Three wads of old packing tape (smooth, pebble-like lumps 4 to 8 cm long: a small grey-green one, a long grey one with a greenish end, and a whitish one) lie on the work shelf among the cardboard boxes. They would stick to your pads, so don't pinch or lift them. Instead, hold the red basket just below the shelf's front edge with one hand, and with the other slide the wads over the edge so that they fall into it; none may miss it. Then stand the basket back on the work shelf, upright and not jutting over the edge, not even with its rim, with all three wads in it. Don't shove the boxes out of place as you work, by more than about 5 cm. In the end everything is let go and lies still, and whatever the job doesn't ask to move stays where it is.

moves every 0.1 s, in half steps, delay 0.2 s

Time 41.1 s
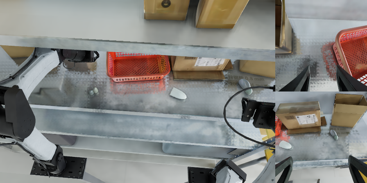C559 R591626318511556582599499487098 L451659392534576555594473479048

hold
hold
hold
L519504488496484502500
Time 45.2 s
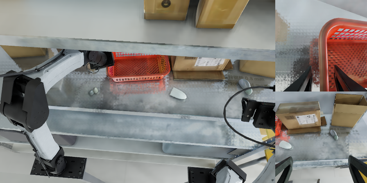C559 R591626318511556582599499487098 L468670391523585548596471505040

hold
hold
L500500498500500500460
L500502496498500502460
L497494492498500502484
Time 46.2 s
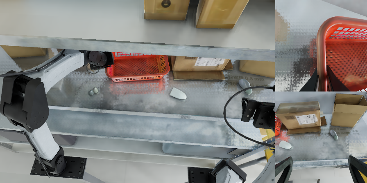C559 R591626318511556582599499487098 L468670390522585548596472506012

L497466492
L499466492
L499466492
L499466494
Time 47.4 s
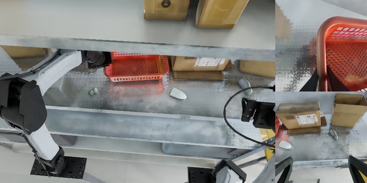C559 R591626318511556582599499487098 L467666388522586547596473506012

L502502504
hold
L500504500
L500506498
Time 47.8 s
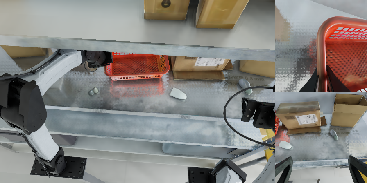C559 R591626318511556582599499487098 L467665389522585548596472505012

L500506496
L500506496
L498506496
L498506496
L498506496
L498504498
L498504498
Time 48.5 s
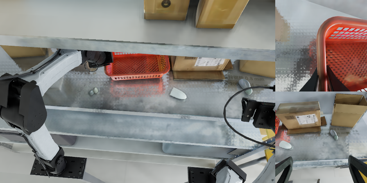C559 R591626318511556582599499487098 L467665389523584549596472505012

hold
hold
hold
hold
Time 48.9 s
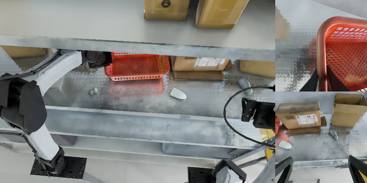C559 R591626318511556582599499487098 L467666389522585548596472505012

hold
L492494473
L485488443
L485486439
L490482435500500500490
L490494431
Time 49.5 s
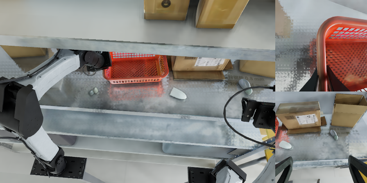C559 R591626318511556582599499487098 L465666384522585548596472505012

L487508415492498503490
L488510431492498503490
L490508433494498503490
L492510426494498503490
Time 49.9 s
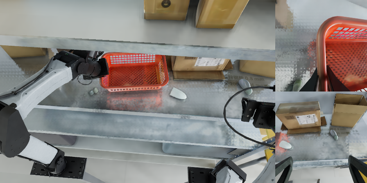C559 R591626318511556582599499487098 L464663372523584549596471504012

L490514413492498505490
L490510431492496503490
L488508431494494505490
L487514425492494505490
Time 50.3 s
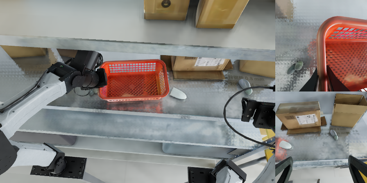C559 R591626318511556582599499487098 L464662360524584548596471503012

L486518411491496507490
L486514431493496507490
L482516433493494507490
L482520427493494507490
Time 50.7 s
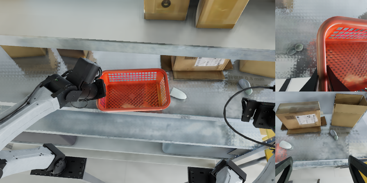C559 R591626318511556582599499487098 L464662348525584548596471502012

L480522411493496509490
L482516431493494509490
L480514435495494506490
L480516431495494508490
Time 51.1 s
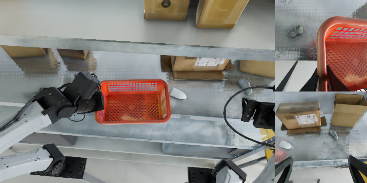C559 R591626318511556582599499487098 L464663335526584547596470500012

L477518420497498508490
L491516420498502502490
L502518430500502500490
L520540452502500498490
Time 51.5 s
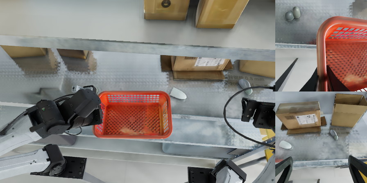C559 R591626318511556582599499487098 L464662323529584546595469496012

L534558473502498496490
L528552496504494496490
R506498501502500496500 L533552507505492494490
R510494503501502492500 L543554512507494491490
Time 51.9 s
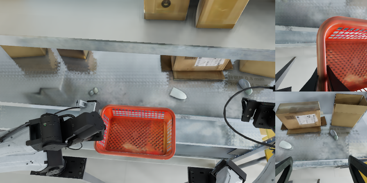C559 R591626318511556582599499487098 L467669313534583543594467490012

R512492503501502490500 L541558510505496494490
R530502521498498478483 L541562510505498494490
R545512538495492468483 L543564510505496494490
R550518546493490466491 L539558511505498494490
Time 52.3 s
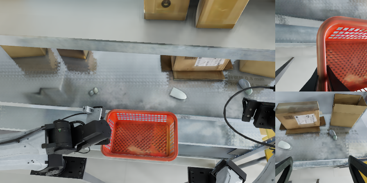C559 R592626318513556582599497486094 L471679313535583544593465491012

R553530552491490465481 L533564509504496496490
R551534556491488461481 L529568510504494498490
R542526549493488462490 L523560508504496500490
R545530552491490463481 L523550506502492504490
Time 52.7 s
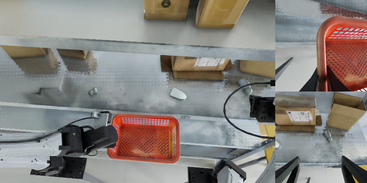C559 R598630325515559579599485493068 L475691313535583544593465491012

R547532558491488461481 L527536508503490506490
R538528549491490467490 L525524508503490506490
R540532549489490465481 L541510510502488504490
R543532553489490463481 L561494513504488502490
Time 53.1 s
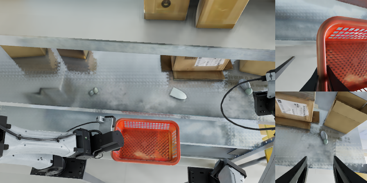C559 R603638333517563575596471502045 L477701312530585543595470493012

R534526545491490469490 L559492513506488501490
R536532547487490469483 L565494510504490502490
R538532549485490467483 L567498510505490506490
R532526547487490471491 L559502509505492508490
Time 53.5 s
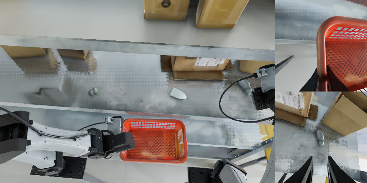C559 R608644340521567571591460510023 L486701312529585544595470496012

R534524547487492471490 L563504507505494508490
R534516549487492471490 L560506503505496510490
R533512553487492471500 L565508504505496512490
R537510557487490471500 L570508502505498510490
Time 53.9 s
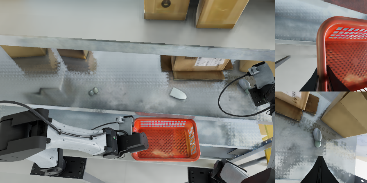C559 R612652346525572565586452520000 L498700312529585544595469498012

R539508559489490469500 L571508504503496512490
R537506557489490471500 L564512502503496512490
R535512559487490471500 L566512502505496512490
R535512559487490471500 L564514502505498512490
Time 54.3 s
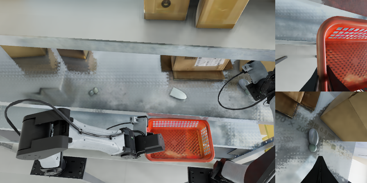C559 R616658354529575559579446529000 L512699312530585544595468498012

R535514557487490471500 L562512503505498512490
R526504542492494477500 L539514505505496512490
R523500536494494480500 L529514506505496512490
R519496534496496482500 L525514506505496512490
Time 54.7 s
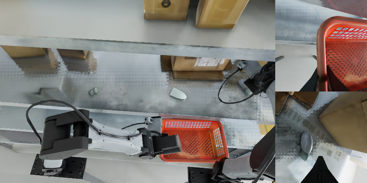C559 R620663362534577553571442539000 L525699311530585544595468497012

R519498534497496484500 L529516508505496512490
R515504531497496486500 L525516506505498510490
R512502527497496488500 L517516507505498510490
R510498525499496490500 L513516507505498510490
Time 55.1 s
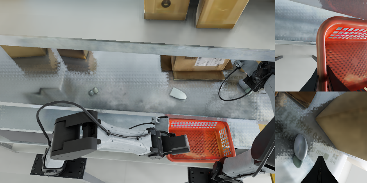C559 R622665366537577551567439543000 L531699311529585544595468498012

R510494525499496490500 L513516507505498510490
R510494523499496490500 L514518505507498509490
R508496523499496492500 L512518505507498509490
R508498521499498492500 L512518505505498508490
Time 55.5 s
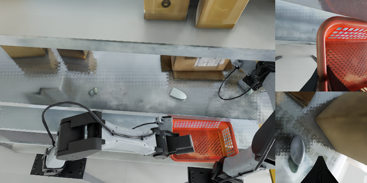C559 R624667368539578550564438546000 L534699311529585544595468497012

R506496518499498494500 L505516508505496510490
R503494514501498494500 L499516508505496510490
R503490512501498494500 L497518508505496510490
R503490512 L495518508505496508490
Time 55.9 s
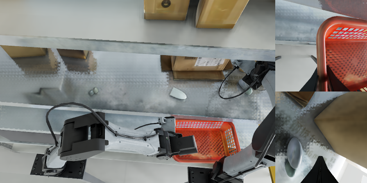C559 R624668369540578549563438547000 L537699310530585544595469497012

R503492512 L495518508505496508490
R501492512 L495518508505498508490
R501494510 L495518506505498508490
R501496506 L494512505505498508490
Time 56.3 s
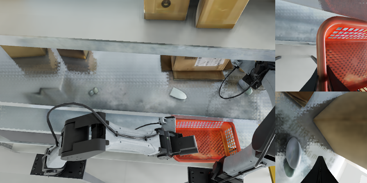C559 R625667370540577549562437547000 L537699310529585544595469498012

R502498504 L496506502
hold
hold
hold
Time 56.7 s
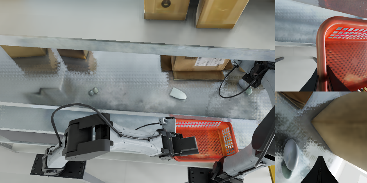C559 R625667371541576550561436547000 L536701311526585546596472498012

hold
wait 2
R523514512504506498500
R544528526505514494500
R542528524505514494500
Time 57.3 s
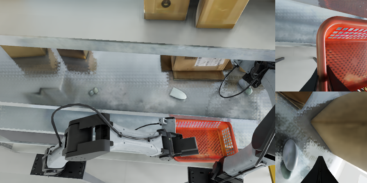C559 R625667371542576550561436547000 L536701311525585546596472498012

R533538515504510496500
R525540506504508500500
R507540491502508502500
R487548471496508504500
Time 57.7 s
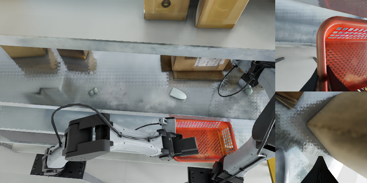C559 R628672375545575549560434546000 L536701311525585546596472498012

R468540457492506503500
R462524455494506501500
R450502458498504498500
R446486458500502496500
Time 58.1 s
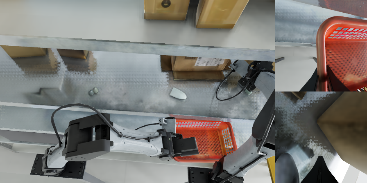C559 R627680372545577545561436547000 L536701311525585546596472498012

R441484449500502496500
R437490441498500496500
R434498429496500496500
R433504423494498497500
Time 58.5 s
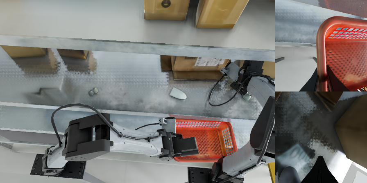C559 R618679368546576546558435549000 L536701311525585546596472498012

R435506419492498499500
R437508417492498499500
R460506435494502501500
R462510431494502501500
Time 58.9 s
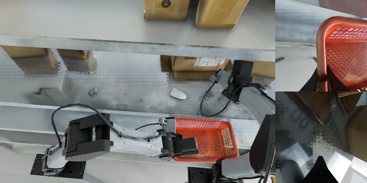C559 R606678360545575548554434553000 L536701311525585546596472498012

R459512425492502501500
R466514433492500501500
R464512427492500501500
R463514421492500499500
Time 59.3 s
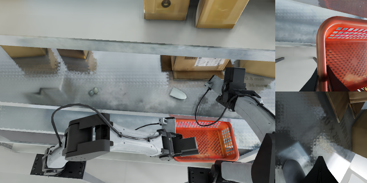C559 R598678353544575549551434556000 L536701311525585546596472498012

R450514408492498499500
R449516402492498501500
R457514401492500501500
R463518399492502499500
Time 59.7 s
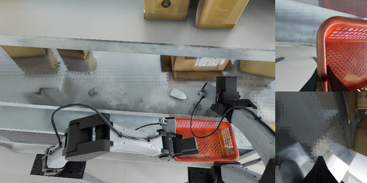C559 R589678344542575551547434559000 L536701311525585546596472498012

R465520397490502499500
R469522396490502497500
R489522419490506497500
R504514433488506495500
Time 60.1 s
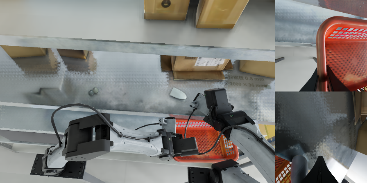C559 R579677333538575554544434561000 L536701311525585546596472498012

R509506443485504493500
R512466471494504495500
R514426499502504500500
R517430509506506501500
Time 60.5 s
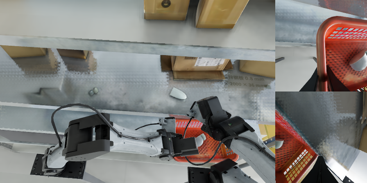C559 R576678326537577552541436565000 L536701311525585546596473498012

R516462499
R512504481492502497500
R512514477490502497500
R510510481492502497500
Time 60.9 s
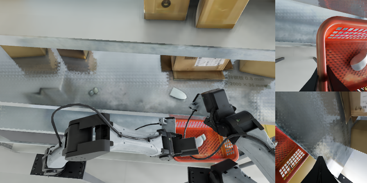C559 R576667329536574556543433561000 L536701311525585546596473498012

R511510483494502499500
R509508485
R507506489
R503506492
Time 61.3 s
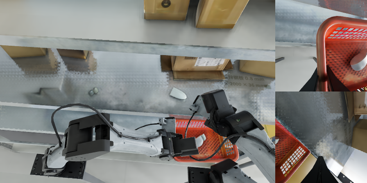C559 R577668327537575554542434562000 L536701311525585546596473498012

R501508494
R500506496
hold
hold
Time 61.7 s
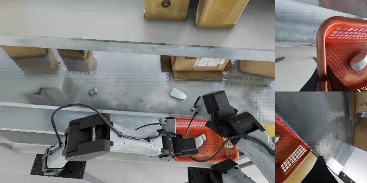C559 R578668326538576553543435563000 L536701311525585546596473498012

hold
R480496526504496500500 L478498502500500498490
R462490549508492501500 L456498502500502496490
R455488564512490501500 L444496501499502494490
R444476577516488503500 L430486502
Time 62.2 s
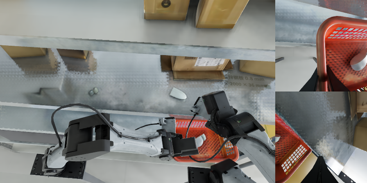C559 R577669326538576552542435564000 L535702311525585546596472498012

R439468584518488502500 L434478504499502492490
R435464586518486502500 L430480502499502492490
R435470586518486500500 L424486505
R435472584518486500500 L416492509500502496490
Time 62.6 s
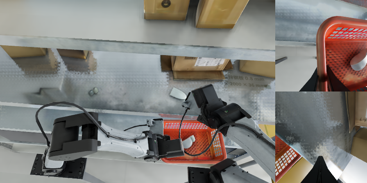C559 R570670335534576555538435567000 L523702310525585546596473498012

R437472582516486499500 L419494511
R433472584518486498500 L419494513500502498490
R433474582518486498500 L421494513
R436478578516488499500 L423496513
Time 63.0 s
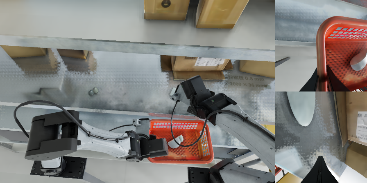C559 R561669345530575559532434567000 L509702311525585547596473497012

R453478560514492499500 L445496511
R460482554514492499500 L455498510
R464486545512494499500 L461500509
R464490545512494499500 L457502512498502500490
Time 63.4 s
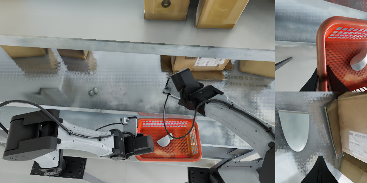C559 R553669353527573563528432567000 L499701312526584547596472497012

R464490543512494499500 L461502511
R469488539512494499500 L467502509
R471484535510496499500 L468502505
R473484534510496499500 L470502505
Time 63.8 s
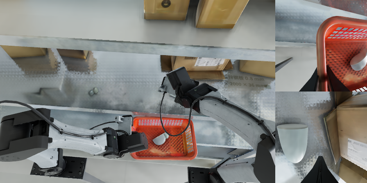C559 R550671357526572564526431567000 L494701314526584547596472498012

R473484532510496501500 L472502504
R475488530510496499500 L472504506
R476488528508496499500 L474504504
R478488526508498499500 L480504504
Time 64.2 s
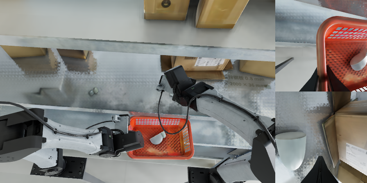C559 R548671359525571566524430567000 L491700315526584547596472497012

R482484524508498501500 L486504501
R484484521508498501500 L488504501
R486484519508500501500 L486504501
R486484519508500501500 L486504501
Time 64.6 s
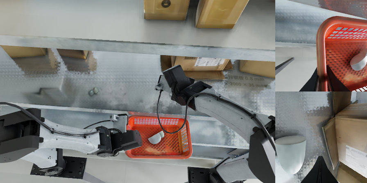C559 R547672360524571566523430567000 L490700315526584547596472497012

R486484519508500501500 L490502501
R487488515508500499500
R493492511
R498498504
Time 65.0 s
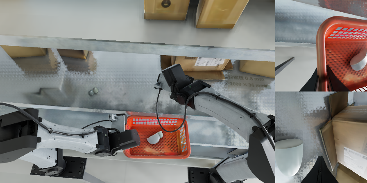C559 R545670362524570567524429566000 L488701315526585546596472497012

hold
hold
hold
hold
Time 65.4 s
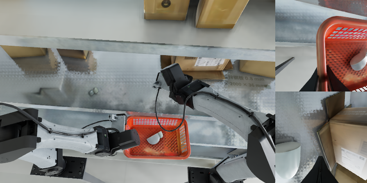C559 R545670363524569569523427565000 L488701315527585546596472497012

hold
R498512528502496502500
R497522554506492503500
R497522552506492505500
R503530534505496506500
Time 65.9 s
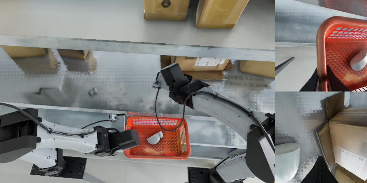C559 R544671364524568569522427564000 L488701315527585546596472497012

R505538514500500504500
R505544484496502502500
R506550457490504499500
R503538442490504499500
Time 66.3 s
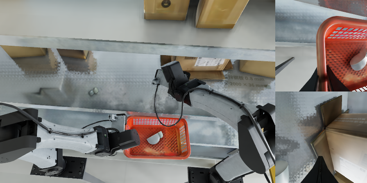C559 R544674370522566572522425562000 L488701315527585546596472497012

R499520438494506501500
R496508430496506502500
R499502424498508502500
R501502418498510502500
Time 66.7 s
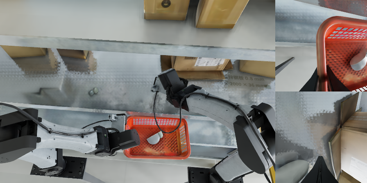C559 R543679364523569569521427565000 L488701315527585546596472497012

R501506414498510502500
R502508407496510500500
R502508403496510500500
R502506402496510498500
